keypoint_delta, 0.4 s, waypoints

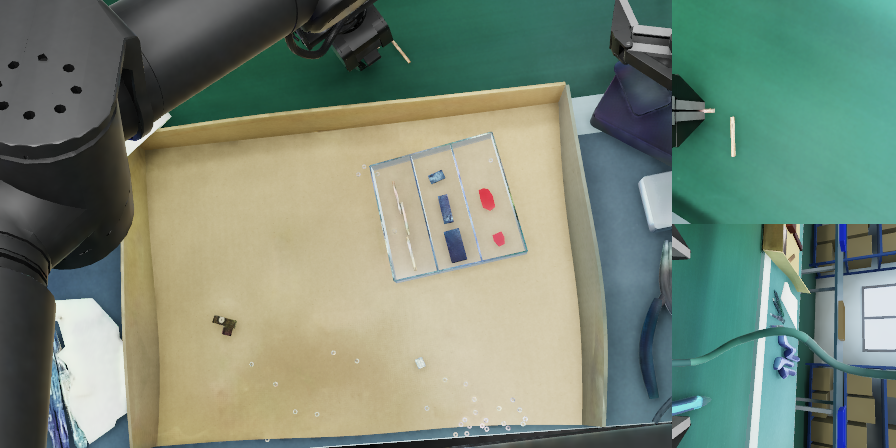R 171 732 329, -25 27 93, 97 0 26, 107. L -129 851 316, 0 100 1, 56 1 -83, 2. Camera 854, -18 97 15, 98 18 0

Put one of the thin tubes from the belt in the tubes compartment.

L502495498500500502505500495
